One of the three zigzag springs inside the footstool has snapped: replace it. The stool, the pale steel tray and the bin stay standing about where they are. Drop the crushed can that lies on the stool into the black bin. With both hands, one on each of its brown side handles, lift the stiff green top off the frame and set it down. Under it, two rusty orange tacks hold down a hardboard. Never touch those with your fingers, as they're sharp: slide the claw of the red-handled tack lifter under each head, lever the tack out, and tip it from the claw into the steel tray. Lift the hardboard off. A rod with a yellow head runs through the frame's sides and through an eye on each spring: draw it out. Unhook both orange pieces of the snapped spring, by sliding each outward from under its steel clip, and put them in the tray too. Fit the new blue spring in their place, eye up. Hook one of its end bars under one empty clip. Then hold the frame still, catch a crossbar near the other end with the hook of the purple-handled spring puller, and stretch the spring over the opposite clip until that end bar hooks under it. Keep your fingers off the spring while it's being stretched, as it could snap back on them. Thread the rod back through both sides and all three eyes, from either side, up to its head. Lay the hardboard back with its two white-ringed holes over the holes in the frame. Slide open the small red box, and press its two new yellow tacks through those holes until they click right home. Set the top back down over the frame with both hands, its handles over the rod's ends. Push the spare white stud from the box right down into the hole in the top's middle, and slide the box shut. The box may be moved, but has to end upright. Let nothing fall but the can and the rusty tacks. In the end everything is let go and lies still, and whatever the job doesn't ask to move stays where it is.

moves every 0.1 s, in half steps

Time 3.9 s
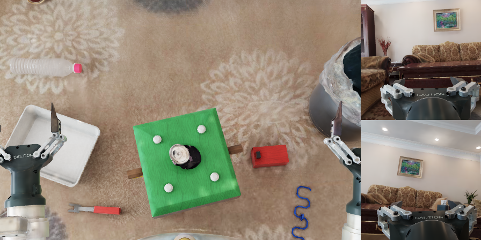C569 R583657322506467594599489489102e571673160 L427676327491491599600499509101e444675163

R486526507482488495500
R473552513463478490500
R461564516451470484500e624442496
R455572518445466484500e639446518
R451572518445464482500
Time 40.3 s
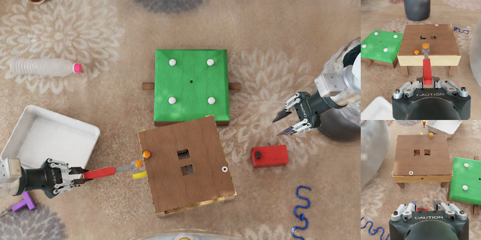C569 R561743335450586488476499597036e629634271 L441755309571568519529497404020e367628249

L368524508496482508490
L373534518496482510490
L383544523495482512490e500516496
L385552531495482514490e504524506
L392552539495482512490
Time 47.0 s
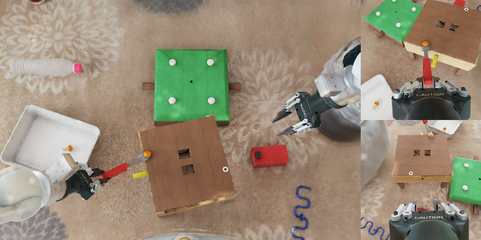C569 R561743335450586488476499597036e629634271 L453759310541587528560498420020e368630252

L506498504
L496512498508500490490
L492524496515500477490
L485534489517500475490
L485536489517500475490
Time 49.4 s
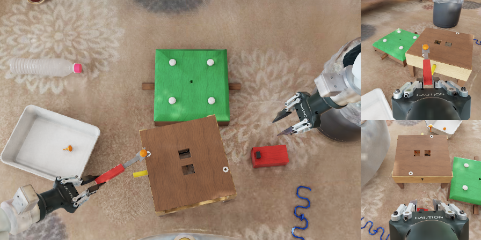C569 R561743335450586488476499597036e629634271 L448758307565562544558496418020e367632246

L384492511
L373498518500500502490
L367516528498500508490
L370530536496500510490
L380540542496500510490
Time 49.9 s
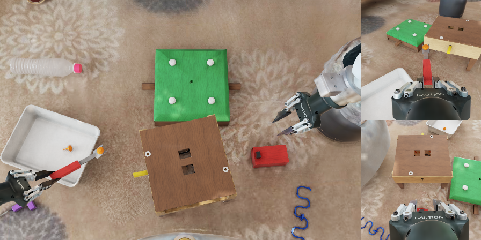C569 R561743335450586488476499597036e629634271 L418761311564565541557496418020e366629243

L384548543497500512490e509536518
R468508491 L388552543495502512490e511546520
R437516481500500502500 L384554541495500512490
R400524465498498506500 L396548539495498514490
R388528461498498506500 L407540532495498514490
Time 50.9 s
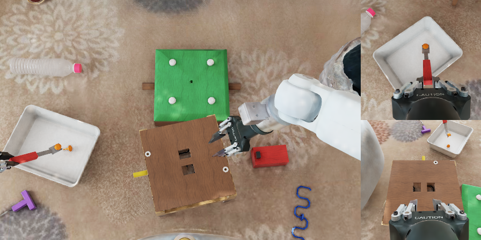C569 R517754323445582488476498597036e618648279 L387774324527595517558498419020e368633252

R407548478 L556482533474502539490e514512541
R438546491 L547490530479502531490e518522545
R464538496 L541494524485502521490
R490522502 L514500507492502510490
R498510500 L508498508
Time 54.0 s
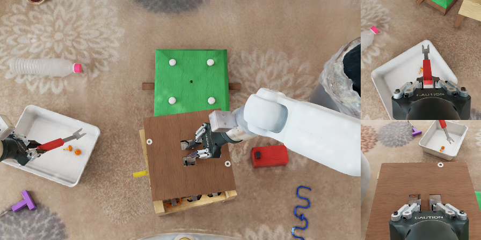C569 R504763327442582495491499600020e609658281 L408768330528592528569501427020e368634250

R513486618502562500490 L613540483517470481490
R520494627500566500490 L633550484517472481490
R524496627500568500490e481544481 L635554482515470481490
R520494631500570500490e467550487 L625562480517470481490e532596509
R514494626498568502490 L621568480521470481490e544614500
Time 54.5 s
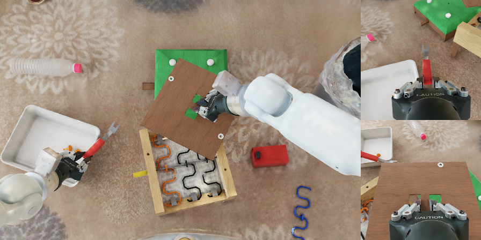C569 R510761361451582530551499586020e605667278 L438781329529579554587501451020e374650252

R516494629500568502490 L585584484529474479490
R518494629500570500490 L556598489535480478490
R517500619498566500490 L514596489528486489490
R517500615500560502490 L504582490520492493490
R518524583500544500490 L494558498512494497490
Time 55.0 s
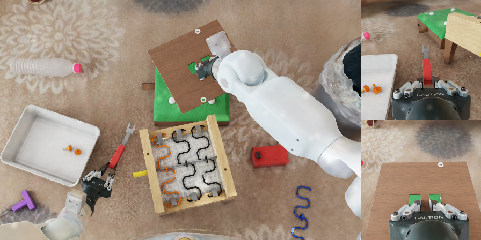C569 R515760392476581553590499544020e587676283 L449801327531558575593498463020e389677250

R514550549498530500490e439502527 L494548496e535542474
R513584513498516500490e457498518 L496536502e525532473
R514596501500506496490 L498534500
R511604487 L500520498
R507602482 L502506500
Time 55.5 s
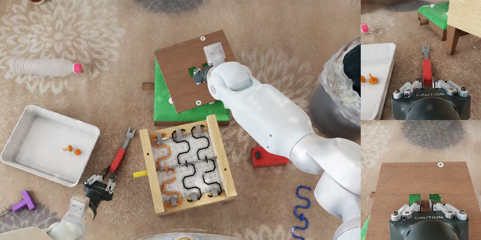C569 R516778396481581555594499534020e575678286 L449808327530558576593499464020e395684246

R509576486
R512554489 Le501506482
R504536496 Le503508480
R502532494
R502520494
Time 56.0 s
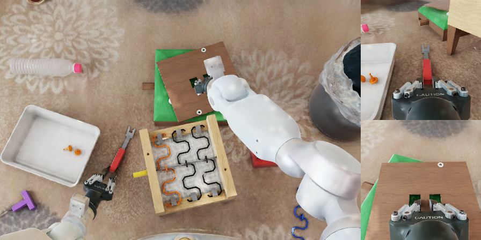C569 R517792393482582554594499534020e567680286 L449808327530558576593499464020e395684244

R502508498
hold
hold
hold
hold
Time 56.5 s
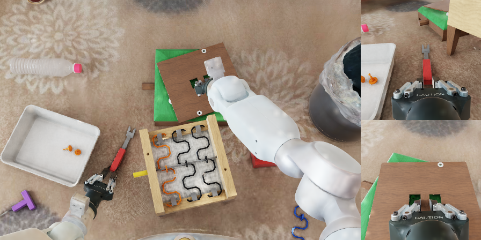C569 R517792393482582554594499534020e567680285 L449808327530558576593499464020e396684244

hold
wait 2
R500502500500500500516 L500500500500500500518
R500502500500500500516 L500500500500500500518
R500500498500500500514 L500500500500500500516
R498498500500500502505 L500500500500500500505
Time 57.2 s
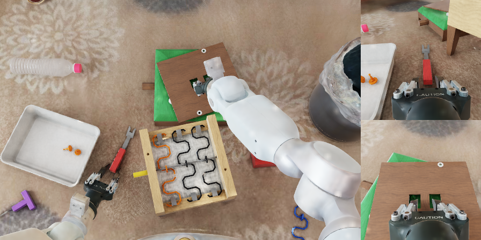C569 R517792393482582554594499534034e567680285 L449808327530558576593499464036e395684244

hold
hold
hold
R508470490 L500468496500504500500
R511440479 L500436494498506502500
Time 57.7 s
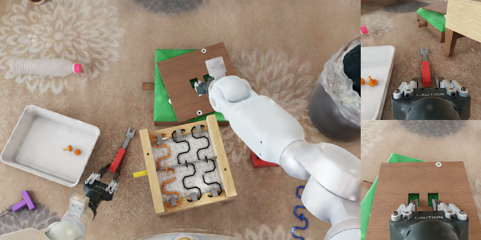C569 R520789391483582554594498533035e573680284 L449805326531558575593499463037e392680244

R522430459500488500540 L503408488494522510500
R527432441500478500540 L521394481491540514500e418400502
R557440423498474498535 L527386479489552519500e422390502
R566440413498470498517e636440464 L535386478487556523500
R568438411498470498507e630422464 L551406480487558523500
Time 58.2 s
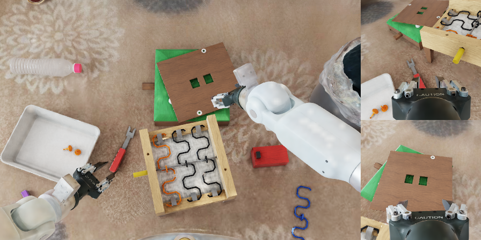C569 R535774374474584548586498550080e604671274 L453781321545573551568509427037e375657246

R568436413498468496500 L565428473487558523500
R566440411498468498500 L569452469487556523500
R572446409498470498500 L569464475487554521500
R576464402498470496500 L557476481491540516500
R571476399498468496500 L542480490494528510500
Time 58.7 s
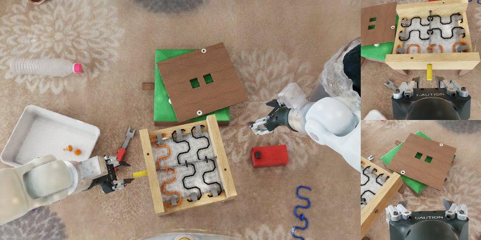C569 R555762350465585538569496572081e628652261 L468771314546587520527508404037e374652254

R569502393496470496500e552436446 L520492489496514504500
R569516395496472496500 L506496502
R563536391496474496500
R561548395496476496500
R557560389494476496500
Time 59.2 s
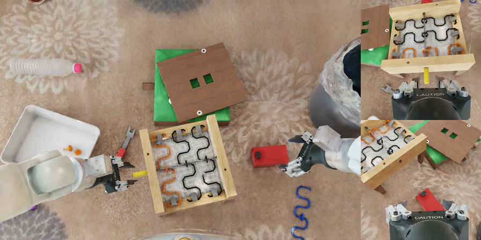C569 R571769324459587526548497588081e637641248 L470770313546587518524507403037e375652256

R561562393496476496500
R565564393496478496500
R565564393494478496500e506506466
R565564393494478496500e505510470
R563564397496478496500
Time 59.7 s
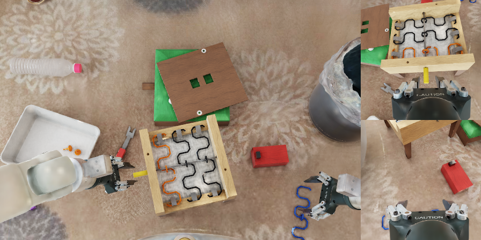C569 R586785297456589514527498596081e639642242 L470771313546587518524507403037e375652256

R552568418498484496500
R539574440498490496500
R515566471498494498500
R506556492
R502532502
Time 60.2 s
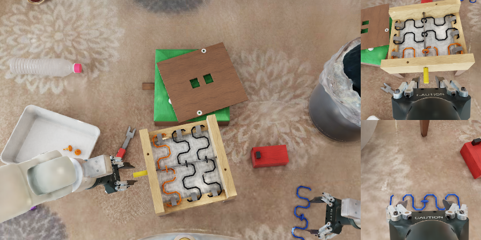C569 R592800287457590510521499598081e636649243 L470771313546587518524507403037e375652256

R504512498
hold
hold
hold
R494524502500502500496 L506520508500502500500
R488546505 L515542515
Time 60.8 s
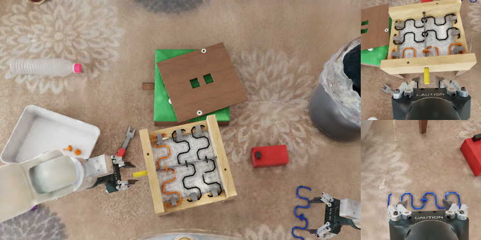C569 R592803288457590511522499598079e635651244 L471773314546587518523508403037e376653257

R488548501 L515546511
R498538500 L508540506
R506522500 L504524504500500502462
R502508498 L502510502500500502462
L500502500500500500475
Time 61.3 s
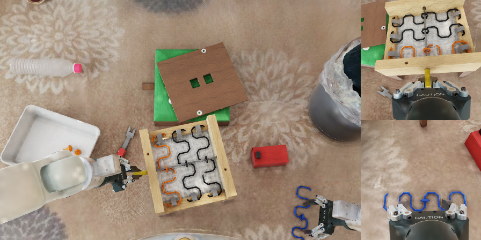C569 R591810288457590511522499598078e632657246 L473779316546587518523508403013e379658260

L498502500500500500487
L498502500500500500487
L498502500498500500487
hold
hold
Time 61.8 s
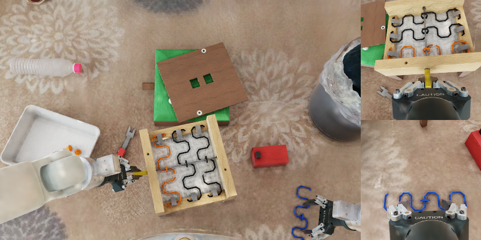C569 R591810288457590511522499598078e632657246 L473779316546587517523507403013e379658260

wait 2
R498504500
R498508502
R498508502
R502508500
R502508500
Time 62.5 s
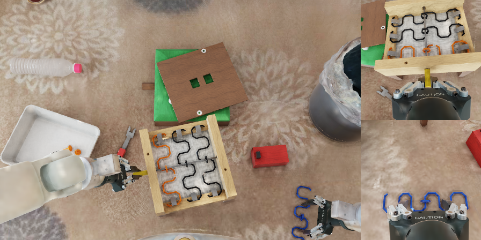C569 R590811288457590511522499598078e631658247 L473779316546587517523507403013e379658260

R502508500
R500500500
hold
R500498500
R502496500
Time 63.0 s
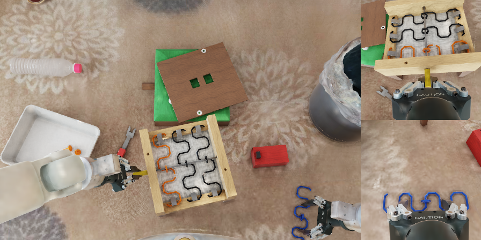C569 R590811287457590511522499598078e631659247 L473779316546587517523507403013e379658260

hold
R506498502
R504500502
hold
R502500502500500500472 L480500497
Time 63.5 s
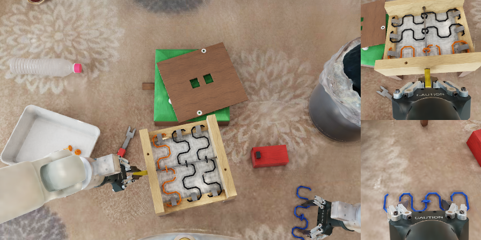C569 R590811287457590511522499598074e631658247 L473779316546587517523507403013e379657259

R502500502500500500472 L462500492
R502498500500500500481 L431502485
R500498500500500500482 L415502480
R498498500500500500482 L395502477
R498498500500500500482 L389500475
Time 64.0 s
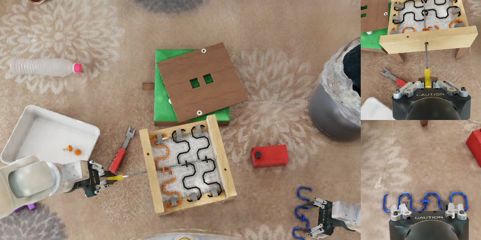C569 R591811287457590510522499598068e631658246 L453779312546587517523507403013e373649252

L385500473
L387500473e476462455
L387500473e480466457
L387500477
L387500477
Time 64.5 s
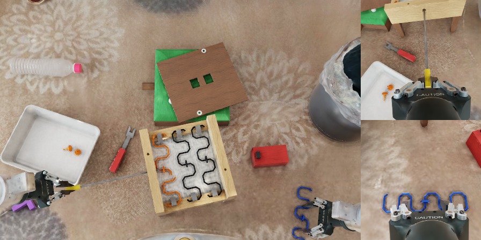C569 R591810287457590510522499598068e631658246 L424779305546587517523507403013e368640243

L389500477
L411500480
L435500485
L455522478
L458546466500496500490
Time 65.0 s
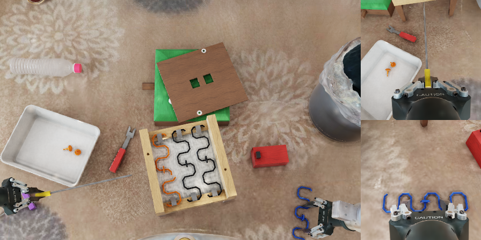C569 R591810287457590510522499598068e631658246 L405782300546587518523507403013e367638241

L464574452500492502490
L468588447500490502490
L496588446498492500490
L518580455498492500490e522564491
L531560471498492498490e517554487
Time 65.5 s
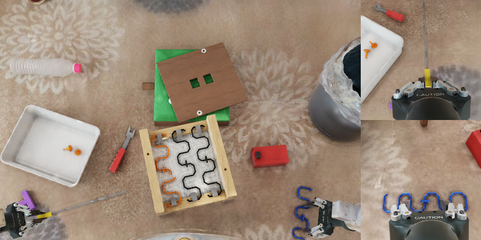C569 R591810287457590510522499598068e631658246 L403802288543588520531507405013e371650241

L523546481500494500490
L508532498
L506528498
L502514500
hold
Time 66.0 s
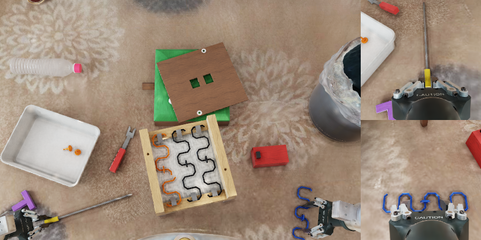C569 R591810287457590510522499598068e631658246 L404810287542588522533508406013e374657241

hold
L504498502
L504498502
hold
hold
L502500500500500500525
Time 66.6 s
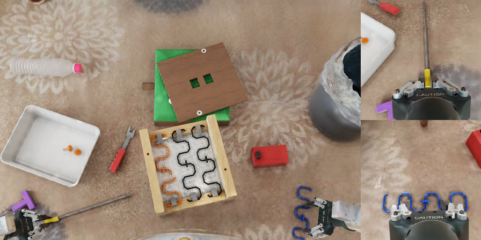C569 R591810287457590510522499598068e631658246 L405810287542588522532508406013e374657241

L502500500500500500525
L502500500500500500521
L500500500500500500506
hold
hold
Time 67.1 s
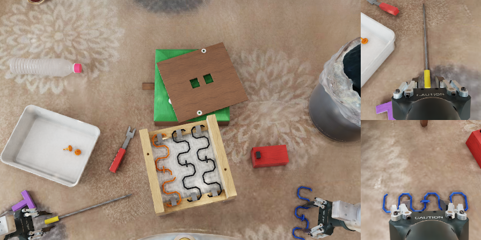C569 R591810287457590511522499598068e631658246 L405809287543588522532508406036e373656241

hold
L494468496
L486438493
L504426500498500502511
L536426508498502502511
L583416520498504500507
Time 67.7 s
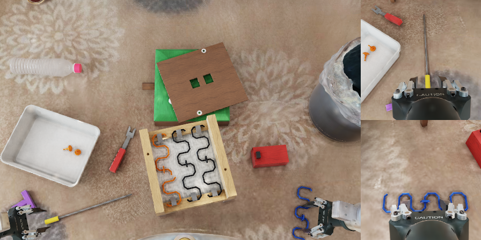C569 R591810287457590511522499598068e631658246 L407795286540590520532507405046e368643238

L597412524496504502500
L613406529498504500500
L611406527498504502500
L613410525496504502500
L615414529496504502500
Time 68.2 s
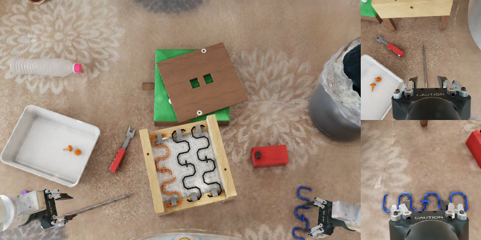C569 R591810287457590511522499598068e631658246 L431773293535592515529504404046e366635238

L621428528496506504500
L628440530496506504500
L638458530496506502500e526582533
L636472532496506504500e538600544
L635490528496504504500
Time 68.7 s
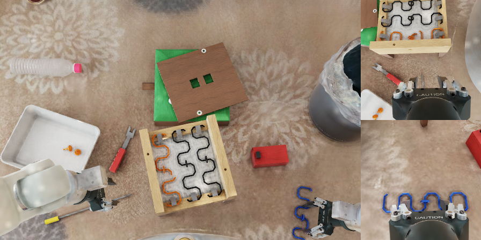C569 R591810287457590511522499598068e631658246 L463763300531595510525501403046e373648250

L634498532496504504500
L620510531494506510500e607442745
L616514539497508516500e637448730
L578526540501508516500e619474653
L547536530500506508500
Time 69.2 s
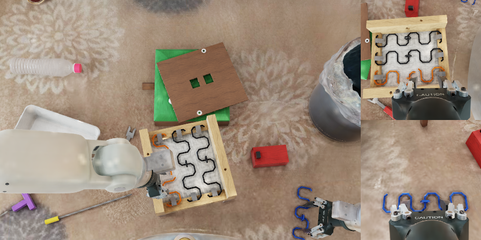C569 R591810287457590511522499598068e631658246 L492765307526596505522499402046e396644292

L512552507
L504550502
L494532498e523496519
L498512500e517486519
L498500506
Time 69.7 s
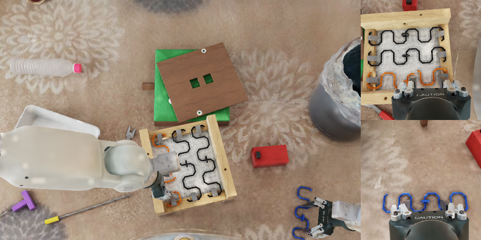C569 R591810287457590511522499598068e631658246 L493773307526597504522498402046e402646296

hold
hold
hold
L502518500
L504534502500496500500
L502540500
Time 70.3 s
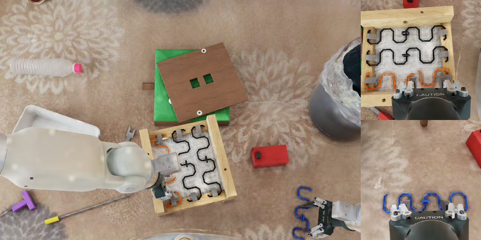C569 R591810287457590511522499598068e631658246 L494777307525597505523499403046e404648297

L502534500e533496523
L502528502e537486530
L496524504
L496514502502500502460
L498506500500498500460
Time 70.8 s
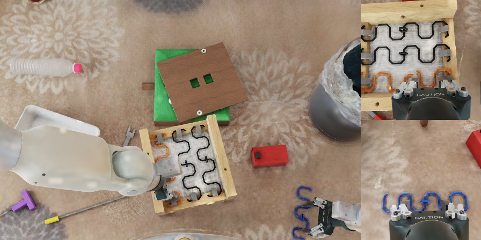C569 R591810287457590511522499598068e631658246 L494783307525597505524499403038e409648300

L500502500500500500462
L500502500500500500462e506496506
L500502500500500500462
L498502502
hold
